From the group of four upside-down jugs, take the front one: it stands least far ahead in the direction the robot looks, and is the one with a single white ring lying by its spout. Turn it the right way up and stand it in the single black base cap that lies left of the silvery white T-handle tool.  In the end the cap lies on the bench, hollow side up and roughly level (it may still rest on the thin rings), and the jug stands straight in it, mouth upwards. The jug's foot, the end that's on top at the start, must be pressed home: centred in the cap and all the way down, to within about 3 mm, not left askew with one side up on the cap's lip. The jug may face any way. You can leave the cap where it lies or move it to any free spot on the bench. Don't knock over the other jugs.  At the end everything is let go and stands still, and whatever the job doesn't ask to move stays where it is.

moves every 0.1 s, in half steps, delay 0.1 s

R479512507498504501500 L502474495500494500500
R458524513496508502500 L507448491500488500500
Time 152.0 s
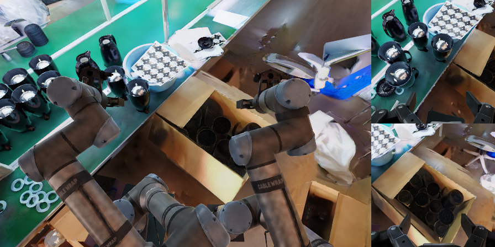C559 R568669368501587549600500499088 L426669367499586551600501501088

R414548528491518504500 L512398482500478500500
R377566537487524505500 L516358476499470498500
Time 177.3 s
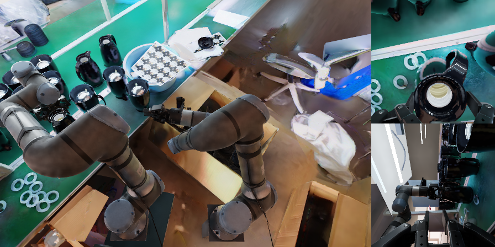C559 R454705383401500514500600500027 L345726384497600493572507569088

L500506500
L500506500
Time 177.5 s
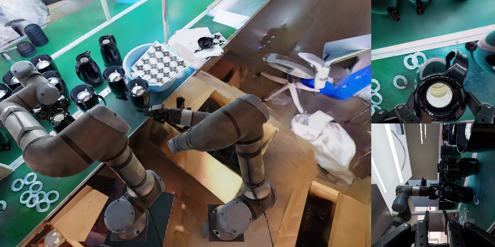C559 R454705383401500514500600500027 L345727384497600493572507569088

L500504500
hold
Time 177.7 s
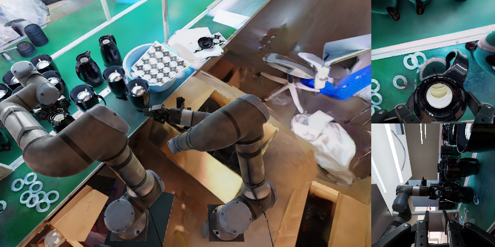C559 R454705383401500514500600500027 L345727384498600493572506569088

hold
L500490500
L500478500
L501456502
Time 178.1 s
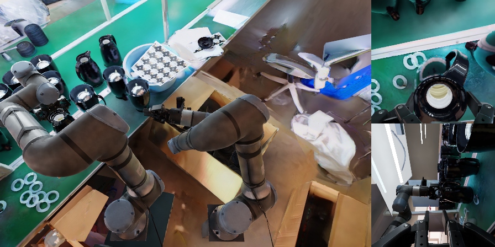C559 R454705383401500514500600500027 L345727384498600493572506569088

L502436504
L502406506
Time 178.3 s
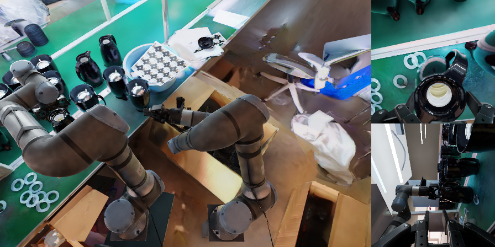C559 R454705383401500514500600500027 L345725384498600493572506569088

L505384507
L506384508
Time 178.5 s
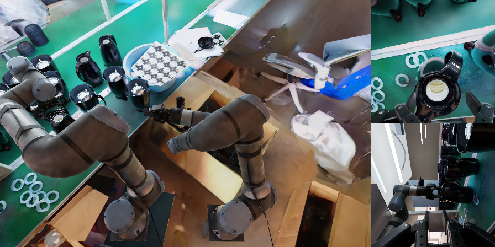C559 R454705383401500514500600500027 L345720384498600493572506569088

L506390508
L505420507
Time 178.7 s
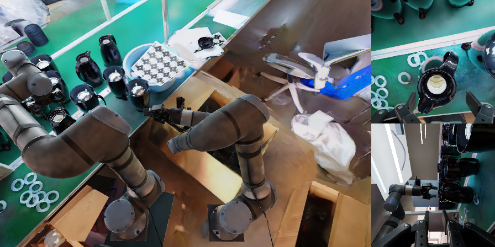C559 R454705383401500514500600500027 L345711385498600493572506569088

L503446503
L503470503
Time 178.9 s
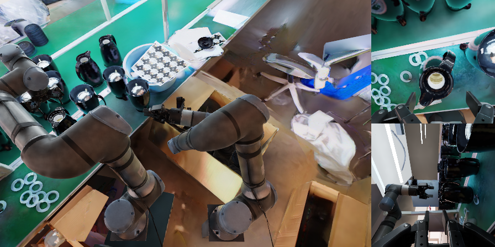C559 R454705383401500514500600500027 L345708385498600493572506569088

L503484501
L503490501
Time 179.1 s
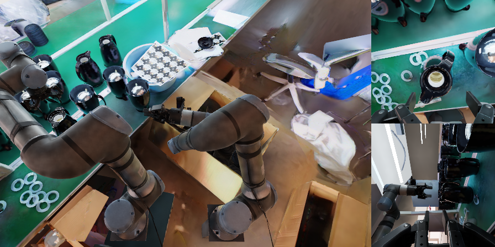C559 R454705383401500514500600500027 L345706385498600493572506569088

L503494501
L503496501
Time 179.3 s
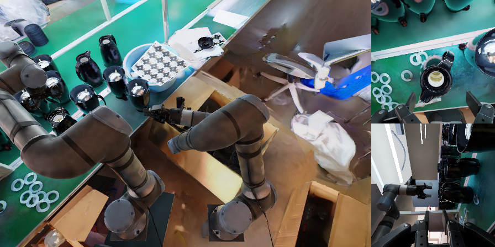C559 R454705383401500514500600500027 L345705385498600493572506569088

L503496501
L503496501
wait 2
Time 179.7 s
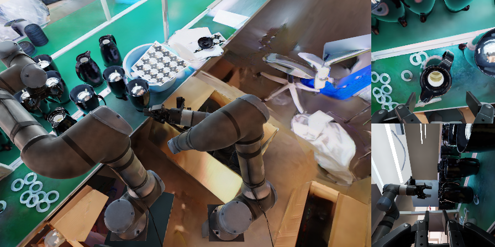C559 R454705383401500514500600500027 L345705385498600493572506569088

hold
hold
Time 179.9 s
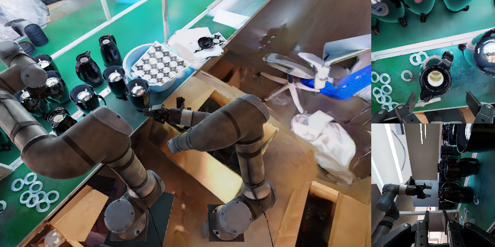C559 R454705383401500514500600500027 L345705385498600493572506569088

hold
hold
